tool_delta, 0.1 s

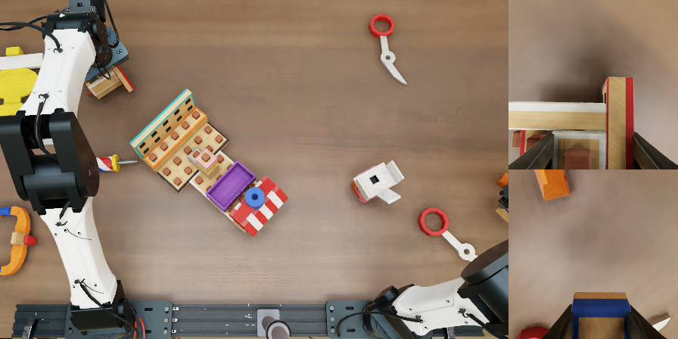R 506 818 172, 7 100 5, 64 -1 -77, 31. L -319 823 492, -21 93 31, 79 -3 61, 47. Camera 896, 1 96 29, 100 -1 0

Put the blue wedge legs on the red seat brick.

R488477481499512485485 L509507456487500482484
